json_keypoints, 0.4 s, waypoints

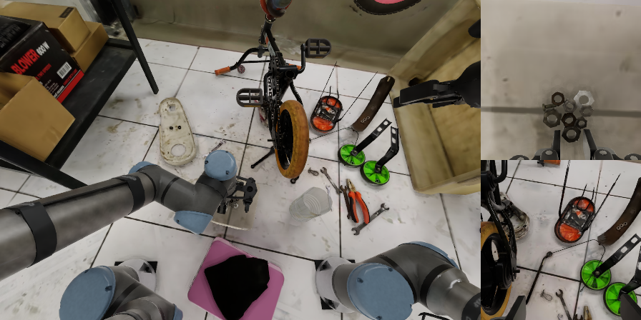R 373 -386 423, 48 2 -87, 1 -100 -2, 88. L 269 39 18, 0 0 -100, -98 17 0, 25. Camera 67 7 743, 45 -3 -89, -1 -100 3
{"right": {"points": [314.5, -388.7, 527.5, 371.9, -332.5, 423.4, 373.4, -440.1, 421.8]}, "left": {"points": [268.8, 39.5, 138.0, 246.9, 43.3, 18.0, 290.9, 35.5, 18.0]}}

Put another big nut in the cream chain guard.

{"left": {"points": [269.3, 37.9, 137.9, 259.5, 39.6, 17.9, 279.5, 36.0, 17.9]}}
